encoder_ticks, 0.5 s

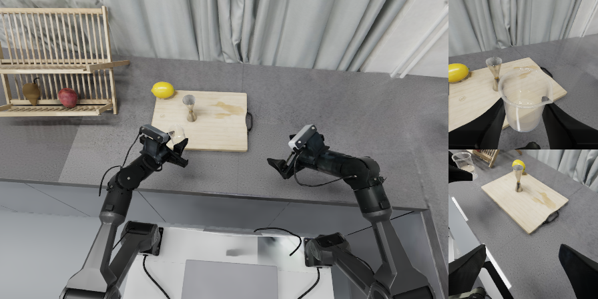R joints 17 56 -63 31 58 -37, 222 -116 231, 50 60 -62, 76 -65 -2, 98. L joints -3 45 -37 -53 31 56, 262 192 185, 81 -44 -38, -46 -89 4, 43. Camera -119 39 872, 46 1 -89, 7 -100 2
2243,2687,1331,2400,2703,1625,98,2013,2564,1632,1447,2400,2683,43

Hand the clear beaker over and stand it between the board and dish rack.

2239,2700,1333,2386,2688,1622,100,2161,2631,1659,1747,2149,2349,37
